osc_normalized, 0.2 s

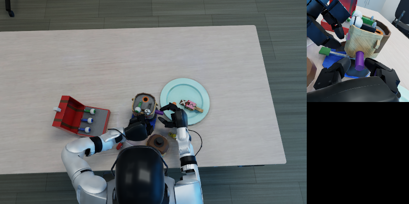R 326 -76 88, 30 90 -33, 93 -20 30, 26, tips -9 65 130, -10 98 129, -47 40 57. L 294 6 81, 77 -19 -61, -23 -97 2, 31, tips 4 64 123, 3 103 129, 45 46 56. Camera 28 -32 1064, 34 -1 -94, -1 -100 1

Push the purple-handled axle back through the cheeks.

[-0.007, 0.017, -0.002, 0.002, 0.005, 0.015, 0.31, 0.000, 0.000, 0.000, -0.002, 0.006, 0.002, 0.000, 0.000, 0.000, 0.000, -0.006, 0.000, 0.000, 0.000, 0.000, 0.19, 0.000, 0.000, 0.000, 0.002, 0.007, 0.002, 0.000, 0.000, 0.000]
